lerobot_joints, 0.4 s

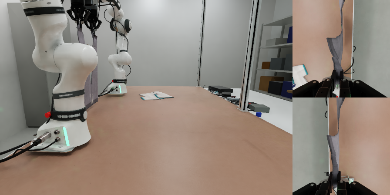R joints 75 -25 20 -103 8 79 5, -102 -137 546, 0 0 -100, 100 2 0, 12. L joints -113 -18 6 -100 2 82 -17, -107 104 546, 0 0 -100, -100 -1 0, 11. Camera 331 -1159 340, -4 98 -21, 100 4 0
{"right_j1.pos": 75.4, "right_j2.pos": -24.9, "right_j3.pos": 20.4, "right_j4.pos": -102.6, "right_j5.pos": 8.1, "right_j6.pos": 79.3, "right_j7.pos": 4.7, "right_grip.pos": 13, "left_j1.pos": -112.6, "left_j2.pos": -17.7, "left_j3.pos": 5.5, "left_j4.pos": -99.8, "left_j5.pos": 2.1, "left_j6.pos": 81.9, "left_j7.pos": -17.2, "left_grip.pos": 13}

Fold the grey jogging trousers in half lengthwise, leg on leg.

{"right_j1.pos": 75.4, "right_j2.pos": -24.9, "right_j3.pos": 20.4, "right_j4.pos": -102.6, "right_j5.pos": 8.1, "right_j6.pos": 79.3, "right_j7.pos": 4.7, "right_grip.pos": 0, "left_j1.pos": -112.6, "left_j2.pos": -17.7, "left_j3.pos": 5.5, "left_j4.pos": -99.8, "left_j5.pos": 2.1, "left_j6.pos": 81.9, "left_j7.pos": -17.2, "left_grip.pos": 0}
